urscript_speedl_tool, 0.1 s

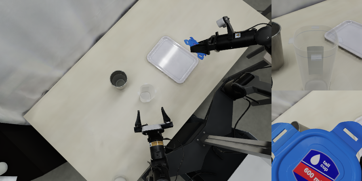R 245 660 299, -82 57 9, 54 69 49, 88. L 63 777 43, -12 34 93, 99 -3 14, 98. Camera 965, -1 98 18, 100 1 0

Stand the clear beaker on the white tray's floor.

speedl(in_tool([0.009, 0.146, -0.080, -0.64, 0.29, -0.88]), a=5) # right
rq_move(49) # right
speedl(in_tool([0.008, -0.002, -0.001, -0.04, -0.03, 0.00]), a=5) # left
rq_move(0) # left
